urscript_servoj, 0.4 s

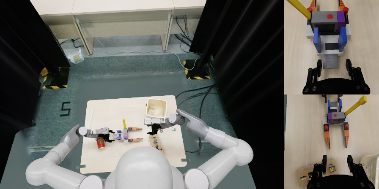R joints 79 60 -87 -117 51 40 41, 339 -57 217, 3 62 -79, 100 -5 0, 45. L joints -76 65 120 -83 -47 -20 -50, 344 226 50, -1 -75 -66, -100 0 2, 53. Camera 48 -8 1299, 46 -1 -89, -6 -100 -2
servoj([1.3714, 1.0433, -1.5232, -2.0472, 0.8831, 0.6941, 0.7091]) # right
rq_move(89) # right
servoj([-1.3293, 1.1411, 2.0945, -1.4448, -0.8233, -0.3438, -0.8686]) # left
rq_move(60) # left

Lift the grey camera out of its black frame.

servoj([1.4165, 1.0597, -1.5450, -2.0323, 0.8280, 0.6673, 0.8132]) # right
rq_move(86) # right
servoj([-1.5146, 1.2152, 2.0526, -1.6063, -0.6698, -0.2558, -0.9681]) # left
rq_move(55) # left
